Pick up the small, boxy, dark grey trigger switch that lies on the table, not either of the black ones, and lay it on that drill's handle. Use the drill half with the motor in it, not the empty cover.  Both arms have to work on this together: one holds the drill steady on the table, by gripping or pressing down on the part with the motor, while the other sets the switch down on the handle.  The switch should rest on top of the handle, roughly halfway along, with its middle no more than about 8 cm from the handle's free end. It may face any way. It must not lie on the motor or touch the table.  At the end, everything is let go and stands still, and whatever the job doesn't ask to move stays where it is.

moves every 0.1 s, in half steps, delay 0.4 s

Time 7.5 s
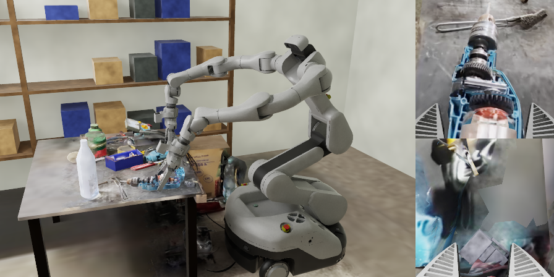C521 R441715789489599496469500595067e521604799 L440713660450587499482491598112e555600640

R482496504 L503502503501500498493
R478482503 L504502501501500498493
R477470500 L504502499501500498495
R488448498 L504502499500500500495
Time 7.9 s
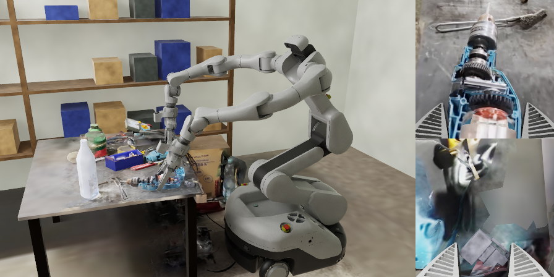C521 R440714788489599496469501595067e520603799 L440712660449586499483491598101e555600641

R499434496 L504502501500500500507
R503452497
R504454482
R511452470
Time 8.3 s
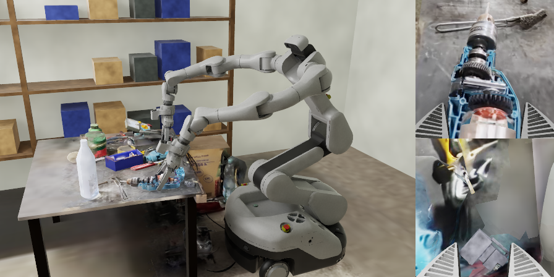C521 R436709788488599496469501595067e518602793 L440712660450586499483491598100e555600641

R511452470
R510468484
R507476486e497472503
R509480482e497470501
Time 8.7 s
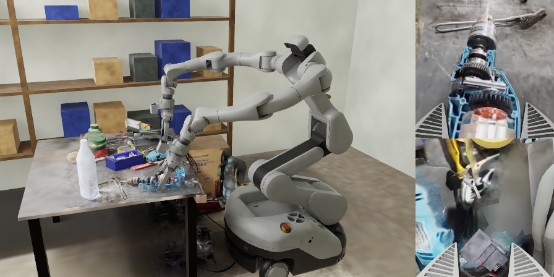C521 R436698784488599496469500595067e518596795 L440712660449586499483491598100e555600641

R494472481
R499480485
R505488491
R507490492
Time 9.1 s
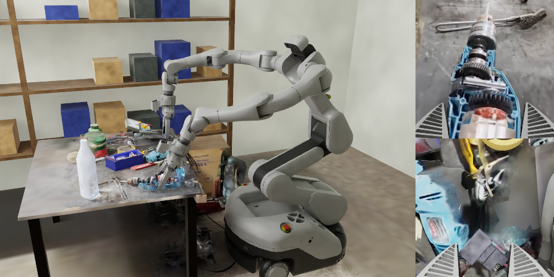C521 R439694781490599496470501595067e518593797 L440712660449586499482491598100e555600641

R507492492
R506492494e498478499
R506492494e499474497
R492482487
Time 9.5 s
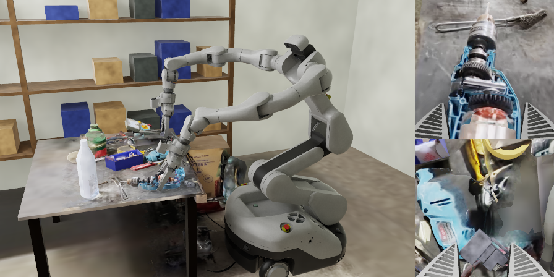C521 R438690778488599496469500595067e517589797 L440712660449586499482491598100e555600641

R496490492
hold
hold
R503502503
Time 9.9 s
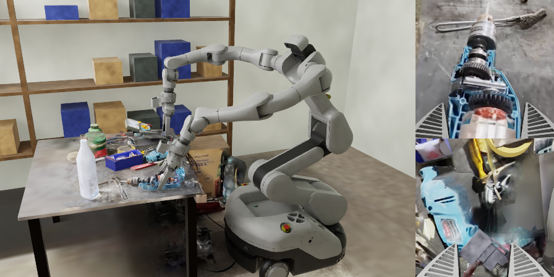C521 R439688776488599495469501595067e517587798 L440712660449586499482491598100e555600641

R503502503
hold
hold
hold
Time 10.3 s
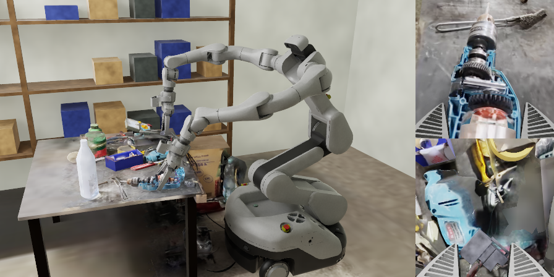C521 R439688775488599496469501595067e517586797 L440712660449586499482491598100e555600641

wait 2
R510502472
R518504443
R511502445
R510502446
R517504434500498500500
R520504424
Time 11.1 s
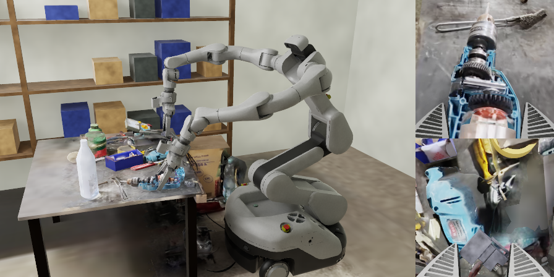C521 R441688772489599496470500595067e517586797 L440712660449586499482491598100e555600641

R511504451
R510506455
R516506442500498500500e495488483
R521508427e493488478
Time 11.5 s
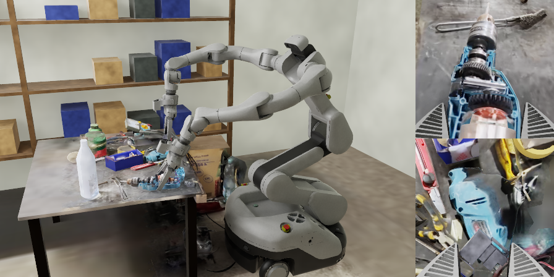C521 R445689758489599496469501595067e517586796 L440712660449586499482491598100e555600641

R507498450
R510500453
R515502440502498501500
R520504426
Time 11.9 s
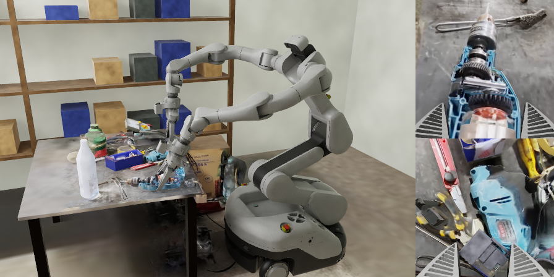C521 R448690747490599496469501595067e516585793 L440712660449586499482491598100e555600641

R512506453
R514508454
R519508441500498500500
R523510428
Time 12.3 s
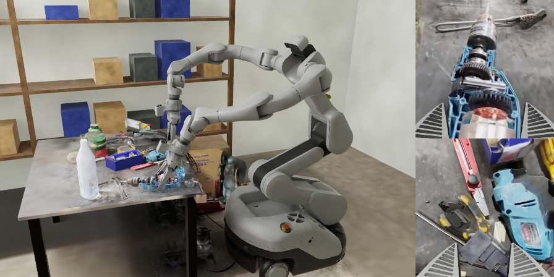C521 R451690738489599496468500595067e515584789 L440712660449586499482491598100e555600641

R517508453
R516506448
R519504435
R522504421498496499500
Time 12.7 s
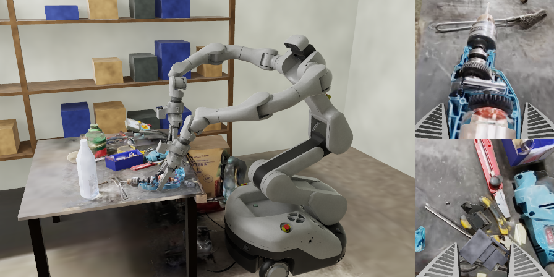C521 R454691725489599496467500594067e513584784 L440712660449586499482491598100e555600641

R514504448
R516506448
R518506436
R523506423
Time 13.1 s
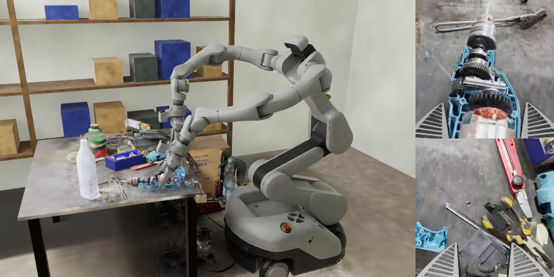C521 R458691714489599496466500594067e513584777 L440712660449586499482491598100e555600641

R514506448
R516512448
R518518436
R522520431
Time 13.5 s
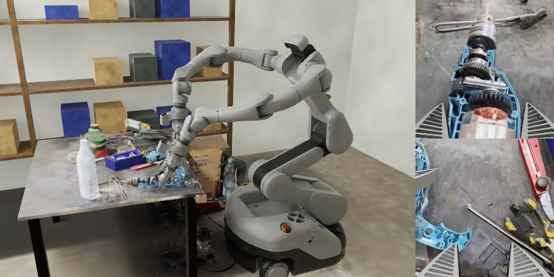C521 R460692705489599496466500594067e512586771 L440712660449586499482491598100e555600641

R516514455
R512524472
R507532481
R506534483
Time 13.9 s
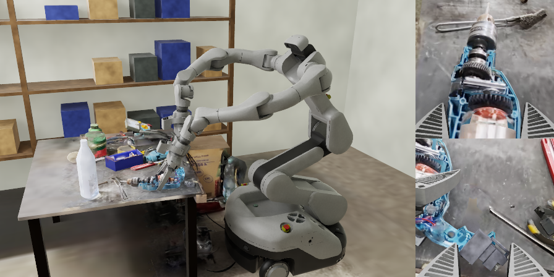C521 R463694694489599496465500594067e513588763 L440712660449586499482491598100e555600641

R505528485
R504522489
R503514492e503522497
R502512494e503520499
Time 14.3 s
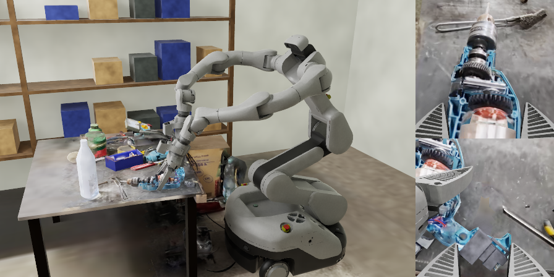C521 R465699690489599496465500594067e514592758 L440712660449586499482491598100e555600641

R504518501
R502516501
R501514496
R501514496
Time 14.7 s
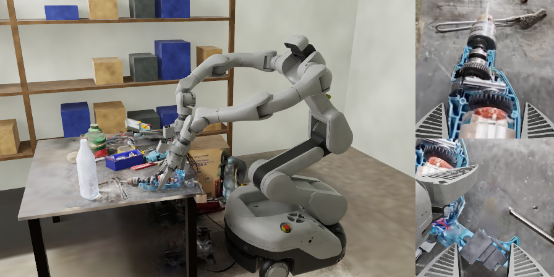C521 R465702688489599495465501594067e515595756 L440712660449586499482491598100e555600641

R503514497
R503510497
R503506497
R503504499
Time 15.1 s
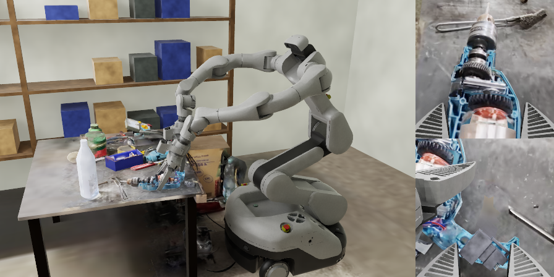C521 R465704688489599496466500594067e515597756 L440712660449586499482491598100e555600641

R503504499
R501504498
hold
R501504498
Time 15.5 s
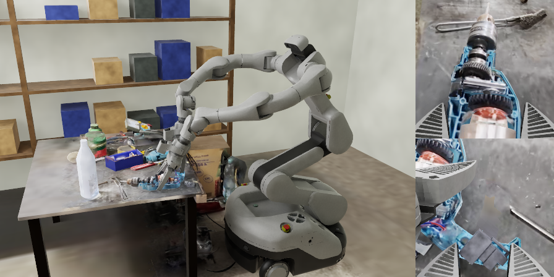C521 R465705688489599496465501594067e515598755 L440712660449586499482491598100e555600641

R503504499
R503504499
R503504499
hold
